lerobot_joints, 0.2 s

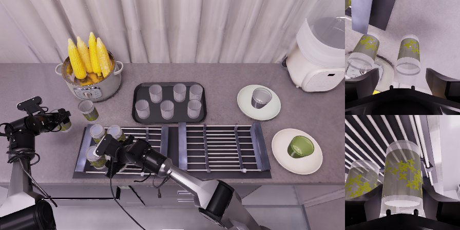R joints 58 128 -122 9 51 -12, 290 218 89, 23 56 -79, -92 39 1, 55. L joints 21 95 -84 -5 48 -2, 416 446 148, 57 15 -81, -39 91 -10, 85. Camera 10 -11 859, 51 1 -86, -1 -100 -1
{"right_j1.pos": 58.2, "right_j2.pos": 128.4, "right_j3.pos": -122.4, "right_j4.pos": 9.4, "right_j5.pos": 51.5, "right_j6.pos": -12.2, "right_grip.pos": 64, "left_j1.pos": 21.1, "left_j2.pos": 94.7, "left_j3.pos": -84.0, "left_j4.pos": -4.9, "left_j5.pos": 48.5, "left_j6.pos": -2.0, "left_grip.pos": 100}

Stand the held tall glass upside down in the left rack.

{"right_j1.pos": 58.3, "right_j2.pos": 128.0, "right_j3.pos": -121.7, "right_j4.pos": 7.6, "right_j5.pos": 47.6, "right_j6.pos": -11.4, "right_grip.pos": 47, "left_j1.pos": 20.7, "left_j2.pos": 94.7, "left_j3.pos": -83.1, "left_j4.pos": -0.6, "left_j5.pos": 46.4, "left_j6.pos": -0.8, "left_grip.pos": 100}
